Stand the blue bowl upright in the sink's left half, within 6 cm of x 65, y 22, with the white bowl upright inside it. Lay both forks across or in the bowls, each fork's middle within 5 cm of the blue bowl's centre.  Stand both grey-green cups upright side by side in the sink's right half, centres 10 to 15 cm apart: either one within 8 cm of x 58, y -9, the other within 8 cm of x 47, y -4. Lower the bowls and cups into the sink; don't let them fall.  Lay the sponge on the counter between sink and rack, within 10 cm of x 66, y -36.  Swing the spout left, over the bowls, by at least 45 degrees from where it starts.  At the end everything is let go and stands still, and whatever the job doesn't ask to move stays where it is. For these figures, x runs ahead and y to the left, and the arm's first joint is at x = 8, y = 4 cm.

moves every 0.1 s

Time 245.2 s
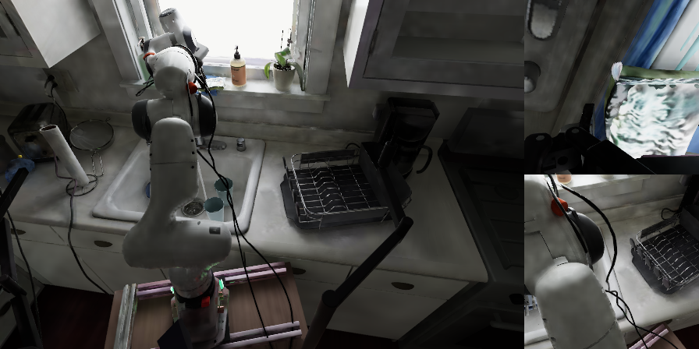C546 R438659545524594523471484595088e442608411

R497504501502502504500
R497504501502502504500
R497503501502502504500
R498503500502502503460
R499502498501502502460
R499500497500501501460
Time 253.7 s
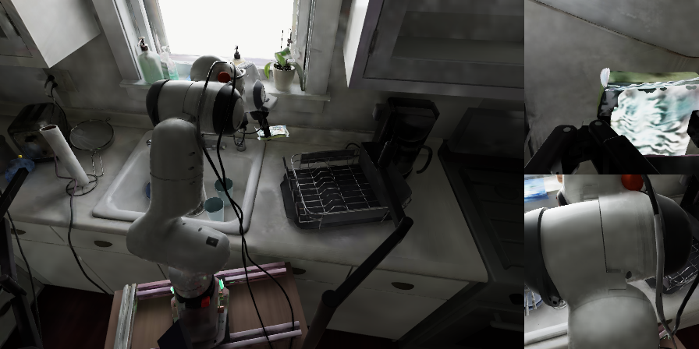C546 R507696502525596508476498597062e463586390

R529527501498497499490
R530528502499497499490
R533531502499496499490
R527526502499496500490
R524528502499497500490
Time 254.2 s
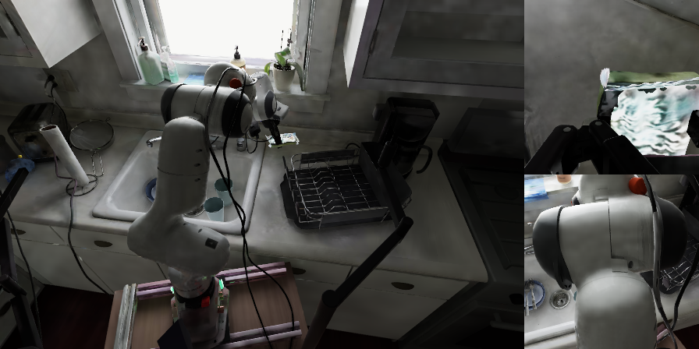C546 R519706502526596506476500597062e468592396

R520529503499497500490e508518515
R512521503499497500490e504513511
R506524503500497500490
R500523504500497500490
R497524503500497500490
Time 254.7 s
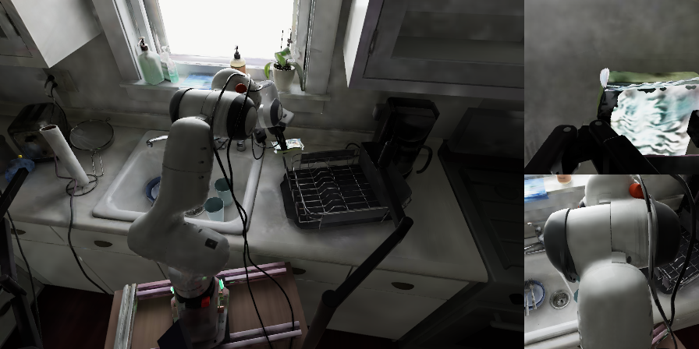C546 R524715502526596505476501597062e470597400

R496518502
R497516502
R497514502
R497512502
R496512501
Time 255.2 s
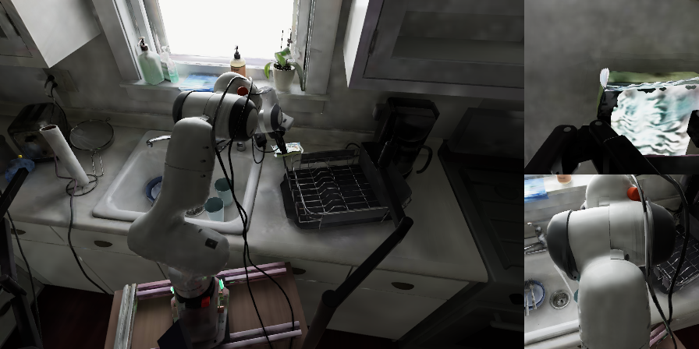C546 R524720502526596505475501597062e471600402

R496509501
R496509501
R496509501
R496510501
R496509501
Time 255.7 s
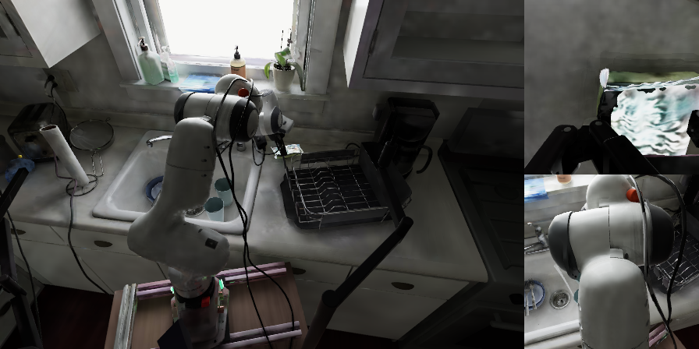C546 R524723502526596505475501597062e471601403

R496506501
R496504501
R496502500
R496501500
R495501500
R496502500
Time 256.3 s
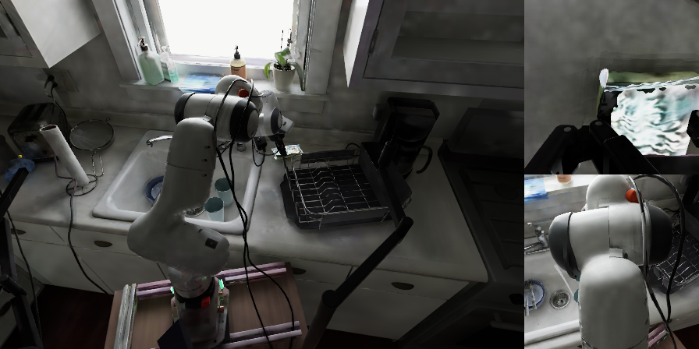C546 R524724503526596506474501597062e471602403

R496502499
R498501498
R499501497
R500500497
R500500497
R500499497
R500499498
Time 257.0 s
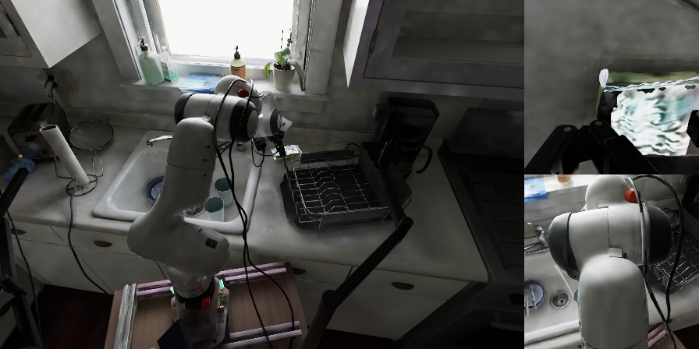C546 R523725503526596506474501596061e471602404

R500498498
R500498498
R500498498
R500498498
R500498498
R500497499
R500497499
R500498499
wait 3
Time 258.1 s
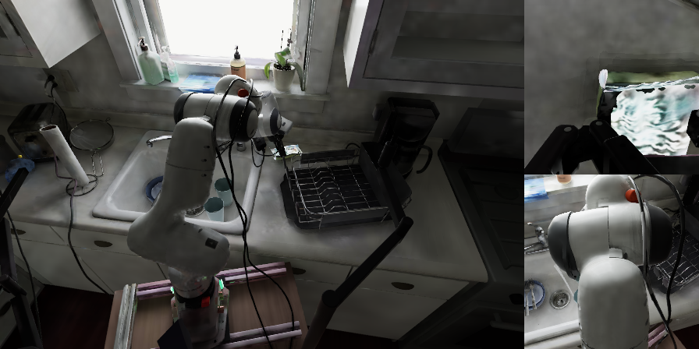C546 R523724502526596506474501596061e471601403

R500501500500500500522
R500501501500500500522
R500500501500500500522
R500500501500500500514
hold
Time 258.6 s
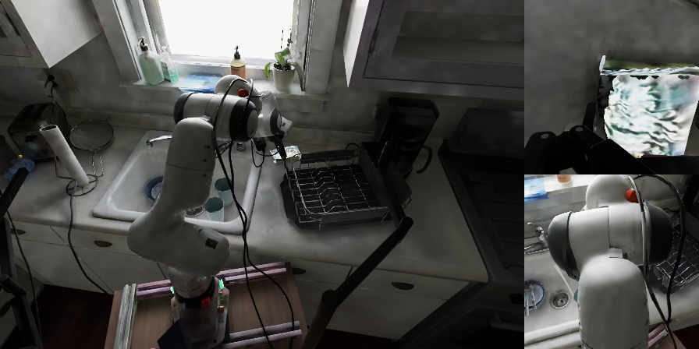C546 R523724502526596506474501596084e471601403

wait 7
R500489501
R500477500
R499457498500500501505
R499441494499500501505
R497432488
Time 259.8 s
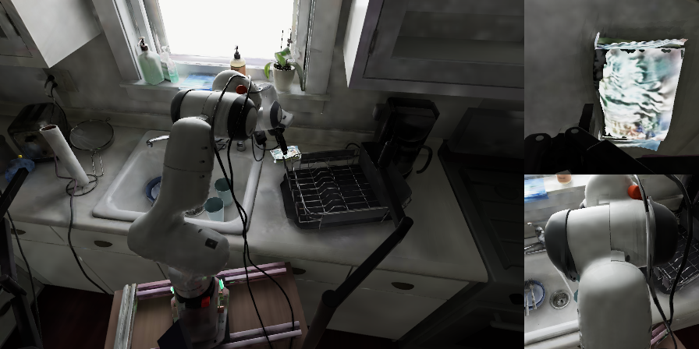C546 R524713503527596508474500596088e470597400

R495430483
R493444482
R492459482498500502500
R492479485498500503500
R492494488498500503500
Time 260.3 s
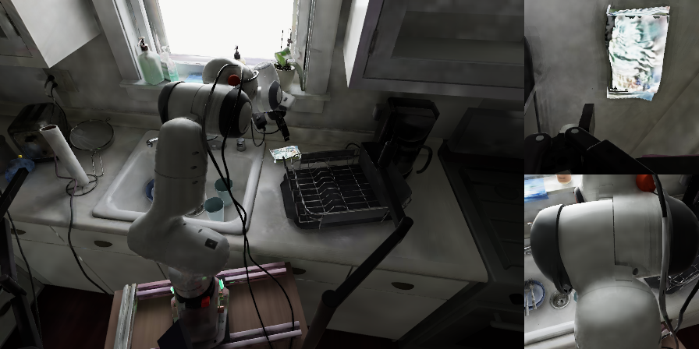C546 R524694501528596508474500596088e468588391

R493502490498500503500
R494505492498500503500
R495504494498500503500
R495502495498500503500
R495501496
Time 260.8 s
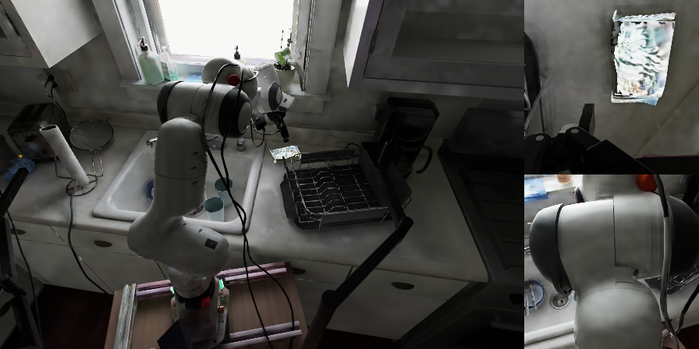C546 R523695499527596506473501596088e468588391

R496500497
R498499499
hold
hold
hold
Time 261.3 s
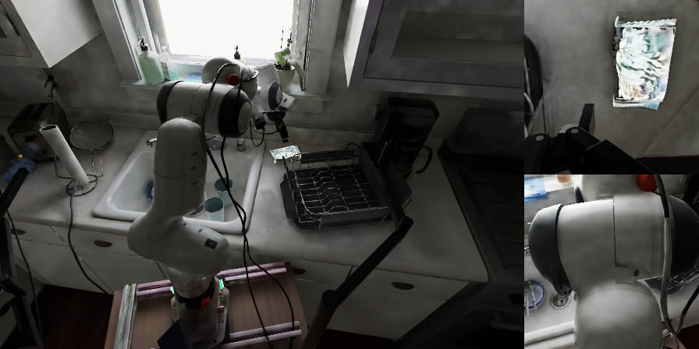C546 R523694498525597506473501596088e467587390

hold
hold
hold
hold
hold
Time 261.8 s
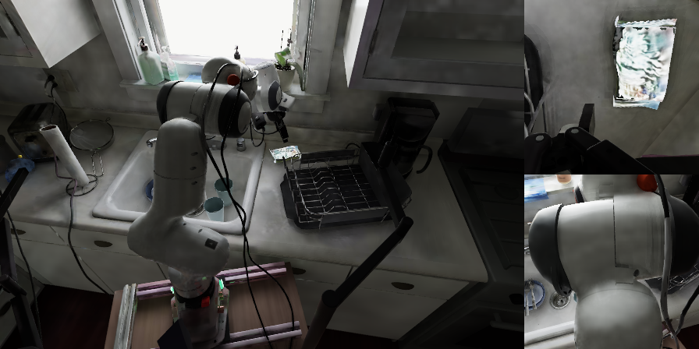C546 R523694498525597506473501596088e467587390

hold
hold
hold
hold
hold
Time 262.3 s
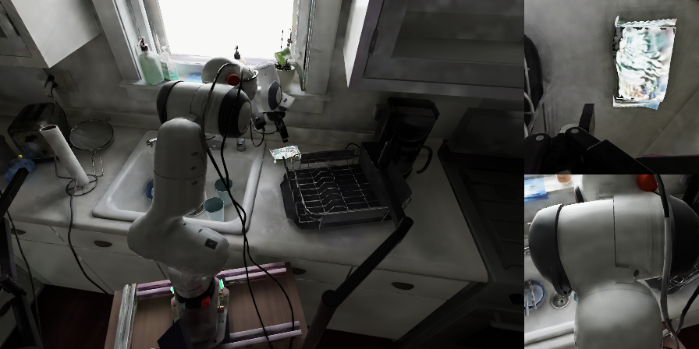C546 R523694498525597506473501596088e467587390

done
